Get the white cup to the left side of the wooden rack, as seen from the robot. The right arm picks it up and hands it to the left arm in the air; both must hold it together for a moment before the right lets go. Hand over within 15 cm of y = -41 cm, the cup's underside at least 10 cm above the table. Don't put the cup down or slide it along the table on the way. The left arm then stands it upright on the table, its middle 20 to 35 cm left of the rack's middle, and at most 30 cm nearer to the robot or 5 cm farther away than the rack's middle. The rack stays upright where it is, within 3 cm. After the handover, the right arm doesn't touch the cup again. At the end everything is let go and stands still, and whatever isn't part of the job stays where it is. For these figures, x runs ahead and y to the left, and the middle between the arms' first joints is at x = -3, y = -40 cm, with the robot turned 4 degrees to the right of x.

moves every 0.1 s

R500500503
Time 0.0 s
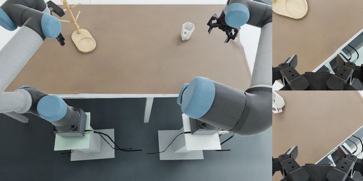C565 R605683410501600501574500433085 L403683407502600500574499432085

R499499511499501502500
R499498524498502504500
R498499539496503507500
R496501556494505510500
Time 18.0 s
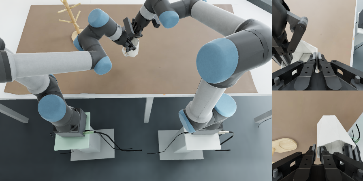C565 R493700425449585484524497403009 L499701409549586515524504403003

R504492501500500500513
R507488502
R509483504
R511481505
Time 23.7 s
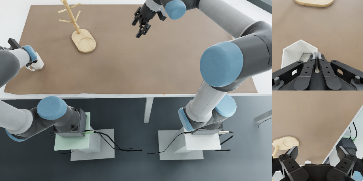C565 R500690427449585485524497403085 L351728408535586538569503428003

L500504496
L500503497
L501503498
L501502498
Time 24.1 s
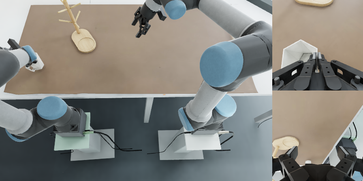C565 R500690427449585485524497403085 L350729408535586537569503428003

L501502499
hold
hold
hold
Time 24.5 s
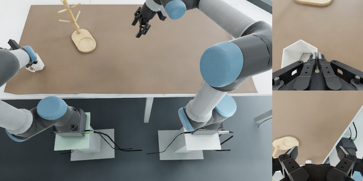C565 R500690427449585485524497403085 L351730407536586537569502428003

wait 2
L500503501
L501508502500500501497
L501512502499500502497
L501515502
L501515501
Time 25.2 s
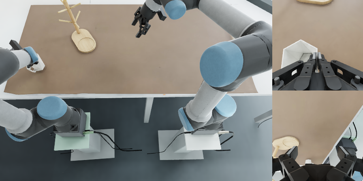C565 R500690427449585485524497403085 L351731408535586537569503428003

L500514500
L500511500
L500509500
L500506500
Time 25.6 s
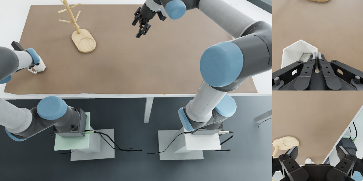C565 R500690427449585485524497403085 L351735408534587536569503428003

L500504500
L500503500499500500522
L500502500499500500522
L499500499499500500522
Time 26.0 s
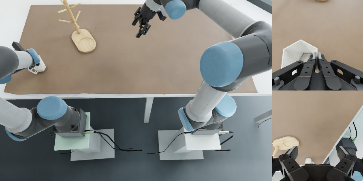C565 R500690427449585485524497403085 L351736408534587536569502428009

L499498499500500500522
L497492497500500500512
L495487496
L493482495501500501540
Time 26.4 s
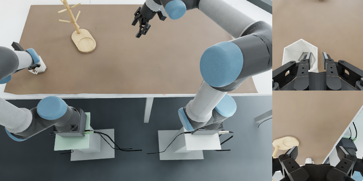C565 R500690427449585485524497403085 L351735407534587535569502428025

L491478494501500501540
L490476493501500501540
L490475493501500501540
L490475493501500500540
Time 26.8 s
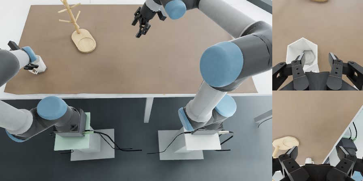C565 R500690427449585485524497403085 L349731405534587535569502428058

L490474493501500500533
L490474493501500500520
L490474492501500500519
L492479494501500500509
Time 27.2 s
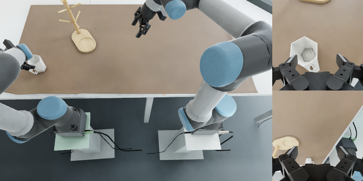C565 R500690427449585485524497403085 L347726403534587535569502428084

L494484497
L496489499
L498492500
L498494501
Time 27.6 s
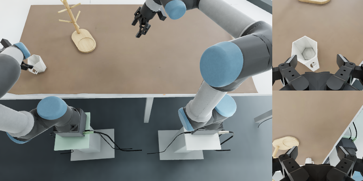C565 R500690427449585485524497403085 L346724402535587535570501428085

L499494501
L499495501
L499496501
L499498501
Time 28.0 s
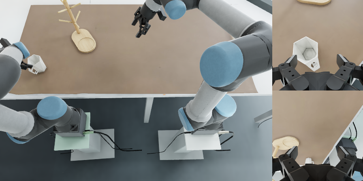C565 R500690427449585485524497403085 L346722402534587536569502428085

hold
hold
hold
hold
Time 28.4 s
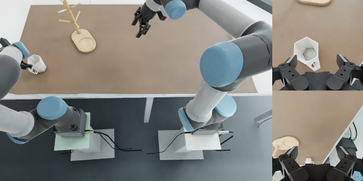C565 R500690427449585485524497403085 L346722402534587536569502428085

hold
hold
hold
hold
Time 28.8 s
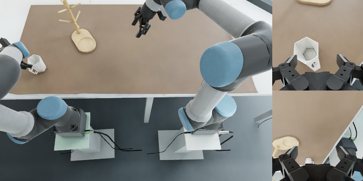C565 R500690427449585485524497403085 L346722402534587536569503428085

hold
hold
hold
hold
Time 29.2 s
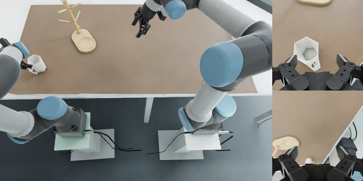C565 R500690427449585485524497403085 L346722403534587536569502428085

done
